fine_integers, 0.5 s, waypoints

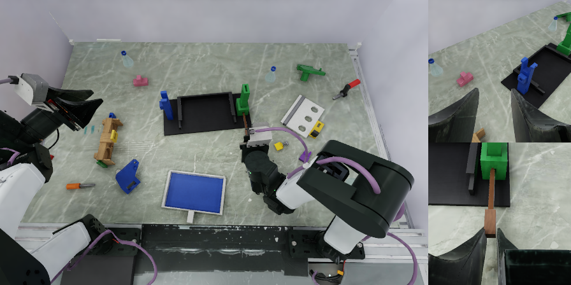R 309 -106 40, 96 11 -25, 12 -99 4, 12. L 331 306 230, 80 -61 -1, -61 -80 1, 36. Camera 1 -1 720, 39 1 -92, 1 -100 0
30875,-10589,3959,-24381,-1849,-19020,1153,33061,30597,22996,18558,-6157,18344,3642

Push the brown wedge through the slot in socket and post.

30762,-10821,3431,-24629,-2049,-18848,0,33059,30590,22983,18661,-6097,18418,3604
